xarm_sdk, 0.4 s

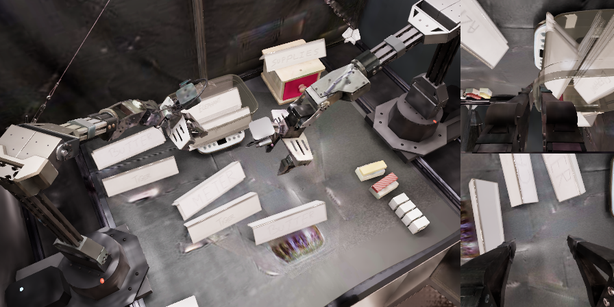R 25 -8 134, 7 34 -94, 99 -13 3, 63. L 202 106 119, -5 -71 -70, 100 -7 -1, 3. Camera -388 331 928, 50 -26 -82, -46 -89 0
right.set_servo_cartesian([25.0, -7.6, 133.7, 178.5, -20.5, 83.0])
right.set_gripper_position(836)
left.set_servo_cartesian([202.1, 105.8, 118.6, -179.4, 45.6, 86.5])
left.set_gripper_position(39)

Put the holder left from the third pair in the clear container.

right.set_servo_cartesian([-33.0, -1.9, 115.8, 179.6, -19.7, 83.0])
right.set_gripper_position(850)
left.set_servo_cartesian([201.9, 105.5, 118.5, -179.3, 45.6, 86.6])
left.set_gripper_position(0)
